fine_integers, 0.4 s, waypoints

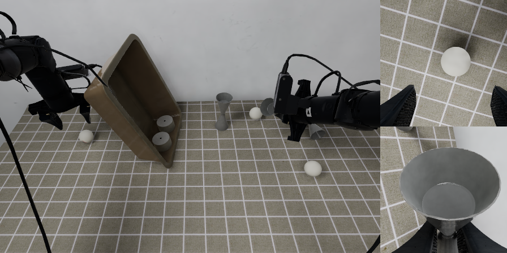R 472 -213 106, 72 22 -66, 70 -20 69, 17. L 464 338 101, 14 4 -99, 26 -96 -1, 65. Camera 17 20 535, 69 1 -72, -1 -100 -3
47192,-21298,10615,19259,17284,10638,1704,46350,33784,10051,-30810,-4145,-2196,6493

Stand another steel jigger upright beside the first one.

46312,-11287,9615,24799,17072,15319,0,46276,33797,10121,-30824,-4186,-2248,6576
